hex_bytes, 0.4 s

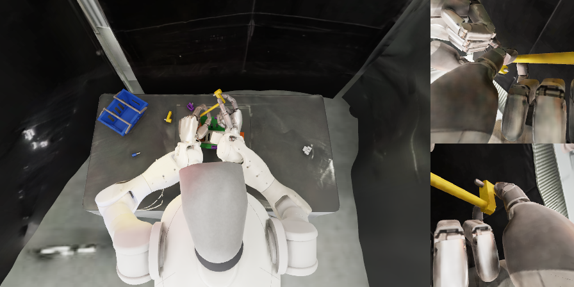R 21 915 499, -58 -47 66, -33 -62 -72, 34, tips -50 -72 199, -47 -116 199, -25 -77 96, -5 -80 91, 13 -87 82. L -33 971 473, 64 20 75, -62 -45 65, 7, tips -39 87 191, -40 102 191, -25 77 98, -4 79 93, 14 85 83. Camera 1210, 0 95 32, 100 0 0

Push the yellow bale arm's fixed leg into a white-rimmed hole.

8018058017F07F97FBC278227C07EC81F8567E7800800800800800800800800800800800800800800800FFF800800800800800800800800800800800800800800800
